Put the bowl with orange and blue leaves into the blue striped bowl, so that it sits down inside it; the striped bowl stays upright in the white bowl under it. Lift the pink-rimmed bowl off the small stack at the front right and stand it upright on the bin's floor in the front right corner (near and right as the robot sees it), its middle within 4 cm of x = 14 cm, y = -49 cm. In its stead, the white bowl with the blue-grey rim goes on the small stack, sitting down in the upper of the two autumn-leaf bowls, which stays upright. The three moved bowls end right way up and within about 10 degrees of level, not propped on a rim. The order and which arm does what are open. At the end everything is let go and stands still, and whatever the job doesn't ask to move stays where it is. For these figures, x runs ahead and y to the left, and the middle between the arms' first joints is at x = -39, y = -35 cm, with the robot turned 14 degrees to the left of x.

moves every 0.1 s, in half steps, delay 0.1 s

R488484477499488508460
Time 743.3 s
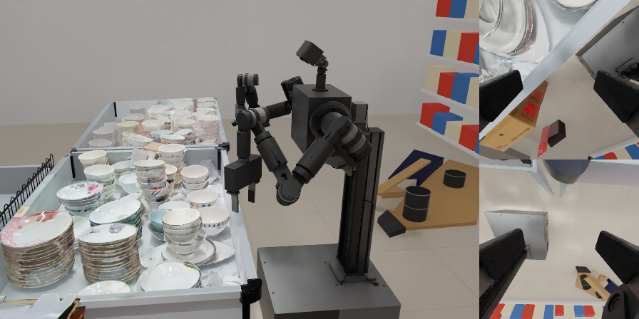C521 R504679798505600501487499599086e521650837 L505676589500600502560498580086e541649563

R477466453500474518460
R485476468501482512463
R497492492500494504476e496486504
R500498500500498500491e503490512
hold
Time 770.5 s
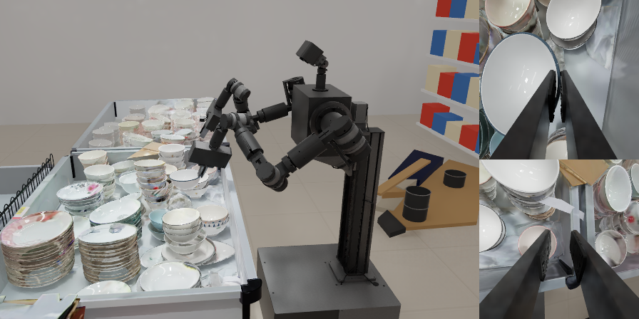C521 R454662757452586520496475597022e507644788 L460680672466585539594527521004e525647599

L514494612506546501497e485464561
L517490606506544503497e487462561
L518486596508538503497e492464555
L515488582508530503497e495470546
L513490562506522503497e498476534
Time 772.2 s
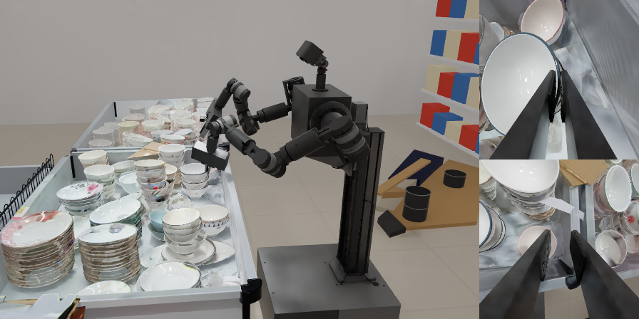C521 R454662757452586520496475597022e507644788 L465690706486581557593530479004e523642617

hold
hold
L500508500
L500516500502502502497
L500516498
L500512498
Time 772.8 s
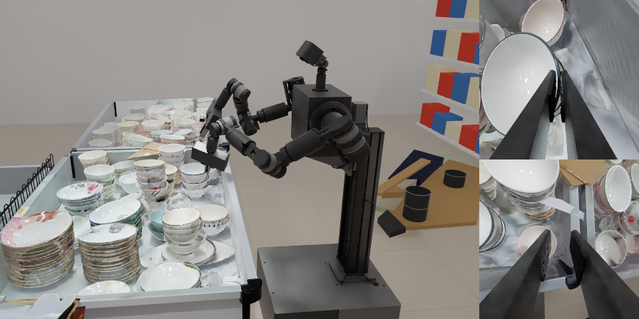C521 R454662757452586520496475597022e507644788 L464692706486580558592532478004e524643617

L500506500500500500516
L500502500500500500516
L500500500500498498507
hold
hold
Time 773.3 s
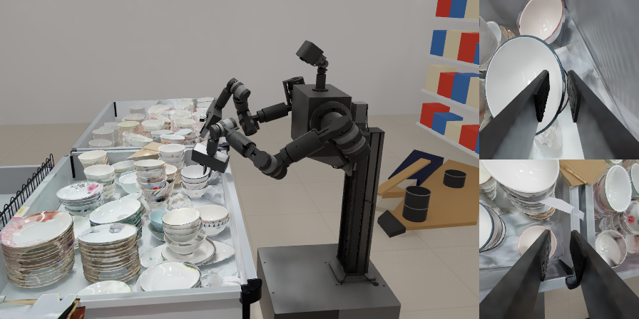C521 R454662757452586520496475597022e507644788 L464693706486580558592532478019e524644616

hold
L506480497
L513460493
L513426487500500500508
L512400485500500500508
L520402466
L532412445
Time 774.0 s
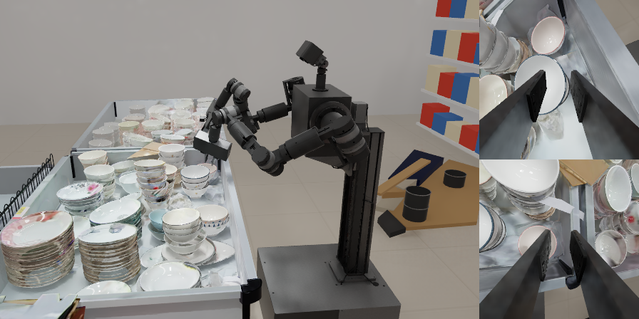C521 R454662757452586520496475597022e507644788 L468675703486580558592532478027e522639612

L542428428
L547436423
L527466453
L505492487
hold
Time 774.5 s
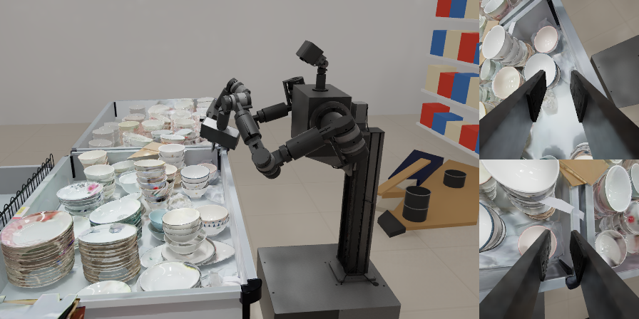C521 R454662757452586520496475597022e507644788 L476660689486580558592532478027e521636600

hold
hold
hold
hold
hold
